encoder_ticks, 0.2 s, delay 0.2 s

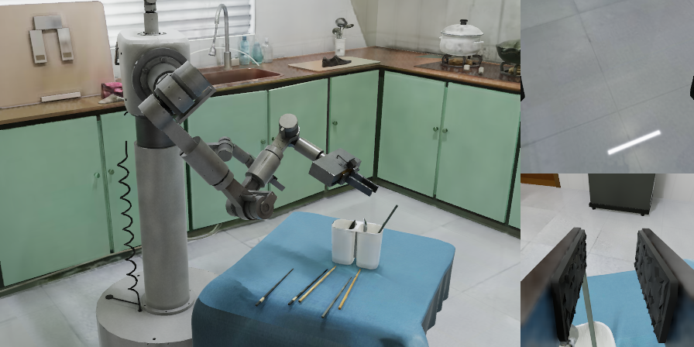R joints 130 -93 -117 -88 -54 100 59, 569 -406 267, 54 -77 -34, -82 -57 -2, 26. L joints -81 -89 104 -96 19 41 -21, 565 427 -18, 75 2 -66, -1 -100 -4, 94. Torso joints 87. Base. Camera -250 -1910 930, 28 90 -34, 95 -30 0
3526,994,713,1050,1433,3180,2716,26,1123,1036,3229,955,2260,2515,1810,94,87,0,0,2048

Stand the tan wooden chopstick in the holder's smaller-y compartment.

3506,1016,870,1056,1523,3206,2771,26,1123,1036,3229,955,2260,2515,1810,94,87,0,0,2048
